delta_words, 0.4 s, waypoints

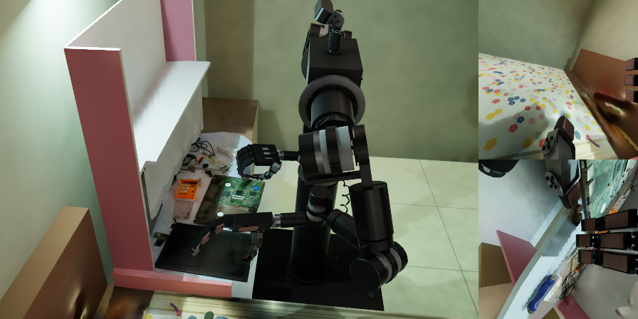R 44 1347 1836, -45 46 -77, -89 -21 40, 46, tips -26 91 161, -25 143 170, -37 158 140, -33 177 114. L -8 1139 1069, -53 84 6, 64 36 68, 122, tips -34 -91 164, 70 -223 214, 66 -250 188, 62 -267 155. Camera 1361, 0 56 83, 100 0 0

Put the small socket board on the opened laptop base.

R left 2 near 2 tipaway 0 close 8t501500502i500500500m498493494r498493494 Lt500500500i499500500m500500500r500500500
